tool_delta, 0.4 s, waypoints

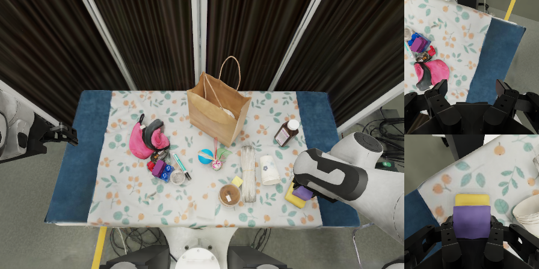R 358 822 118, -12 97 -22, -85 1 53, 46. L -417 572 208, 0 100 0, -97 0 -26, 80. Camera 882, -2 92 39, 100 2 0

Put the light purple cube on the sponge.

R502500499500501500524 L500500500500500500500
